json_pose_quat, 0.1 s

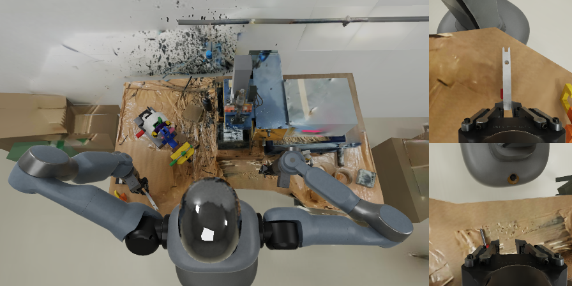R 275 -242 96, 11 22 -97, 12 96 24, 27. L 191 344 41, -23 -13 -96, -58 82 3, 14. Camera -16 -15 1283, 36 1 -93, -1 -100 -1
{"right": {"position": [0.275, -0.242, 0.096], "rotation": [0.048, 0.065, 0.990, 0.116], "gripper": 0.027}, "left": {"position": [0.191, 0.344, 0.041], "rotation": [0.132, 0.302, -0.944, 0.025], "gripper": 0.014}}

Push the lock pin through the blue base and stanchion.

{"right": {"position": [0.282, -0.249, 0.093], "rotation": [0.070, 0.030, 0.993, 0.091]}, "left": {"position": [0.192, 0.344, 0.041], "gripper": 0.000}}
